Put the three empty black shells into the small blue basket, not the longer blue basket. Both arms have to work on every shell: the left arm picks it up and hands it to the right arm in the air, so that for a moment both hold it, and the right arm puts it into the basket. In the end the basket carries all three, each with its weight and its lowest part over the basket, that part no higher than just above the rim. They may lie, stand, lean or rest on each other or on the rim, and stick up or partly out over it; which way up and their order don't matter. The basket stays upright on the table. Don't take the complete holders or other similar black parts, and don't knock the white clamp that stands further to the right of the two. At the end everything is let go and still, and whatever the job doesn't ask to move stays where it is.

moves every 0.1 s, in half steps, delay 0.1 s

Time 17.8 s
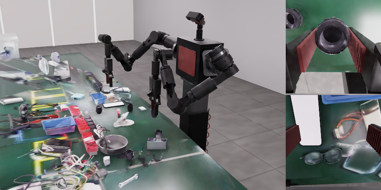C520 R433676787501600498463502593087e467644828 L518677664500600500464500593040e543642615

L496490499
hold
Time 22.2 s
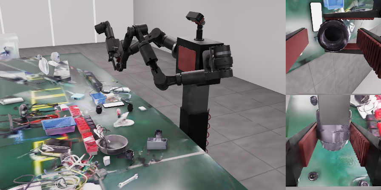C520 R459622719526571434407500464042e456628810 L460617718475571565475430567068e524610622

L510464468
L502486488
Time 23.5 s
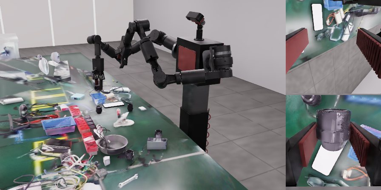C520 R415676766501598480433516573042e458631831 L462611713474571565475430566068e523607619

R467558631533542498490e506498534
R489524556513516499490e503498514
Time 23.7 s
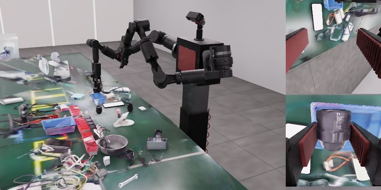C520 R409686784500600496452503588042e459631837 L462611713474571565475430566068e523607619

R498504512
hold
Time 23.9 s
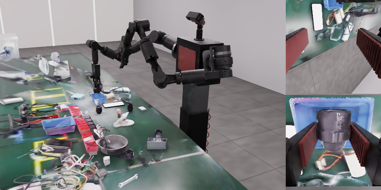C520 R408687788501600500455501590042e459631838 L462611713474571565475430566068e523607619

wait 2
L504516491498500499500e503508493
L514558458489498496500e512528475
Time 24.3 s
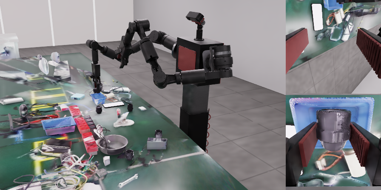C520 R408687788501600500456501590042e459631838 L462611713474571565475430567068e523608619

L530614415477494493500e522552453
L552662374468492490500e539574431
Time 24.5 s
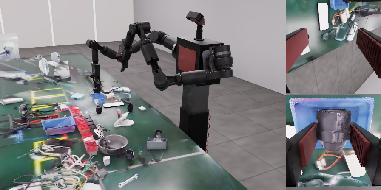C520 R408687788501600500456501590042e459631838 L464619707475575561473434570068e525611616

L582696347458492486500e555586416
L615710328451494482500e569586409
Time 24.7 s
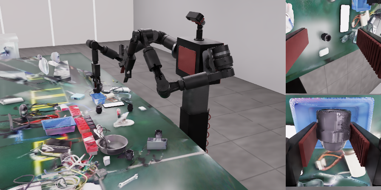C520 R408687788501600500456501590042e459631838 L471636694477583551469444577068e529619609

L645706322448498478500e582582407
L664686323451502477500e592574411
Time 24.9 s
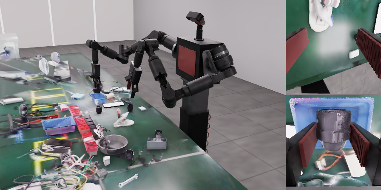C520 R408687788501600500456501590042e459631838 L483657676482592534464461585068e536628599

L671656336455504478500e595562419
L660620360460504481500e586544432
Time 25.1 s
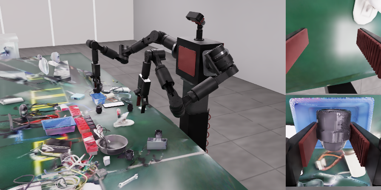C520 R408687788501600500456501590042e459631838 L500675659489598518463479590068e545635591

L630582393470506482500e569528449
L582544435483504489500e542516469
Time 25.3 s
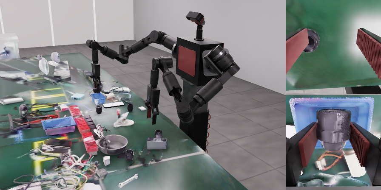C520 R408687788501600500456501590042e459631838 L516686646496600505463494593068e553639585

L533516474493502495500e518506487
L507504494
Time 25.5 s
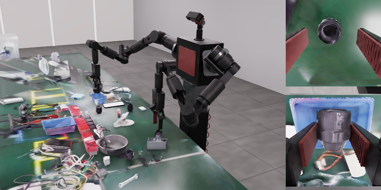C520 R408687788501600500456501590042e459631838 L523690640500600501464499593068e557640582

hold
hold
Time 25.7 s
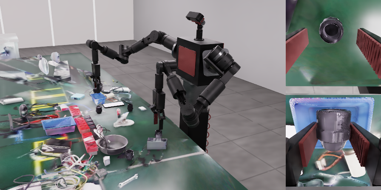C520 R408687788501600500456501590042e459631838 L523690640500600500464500593068e557640582

hold
R500504506 L503504499
R498508510 L503508499
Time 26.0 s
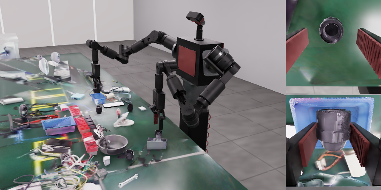C520 R408687788501600500456500590042e459631838 L523690640500600500464500593068e557640582

R496512516 L501514498
R495516518 L503516499
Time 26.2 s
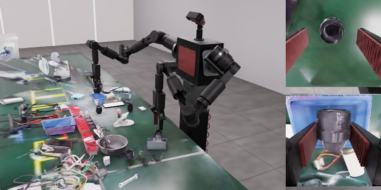C520 R408688790501600500456500590042e460632839 L523691640500600500465500594068e558641581

R496520516 L503518499
R499524515 L501518498
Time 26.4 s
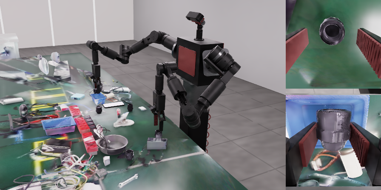C520 R408690792501600500455500590042e460632840 L523693640500600500465500594068e559641581

R499526508 L501518498e514518508
R499526504 L503518499e514518509
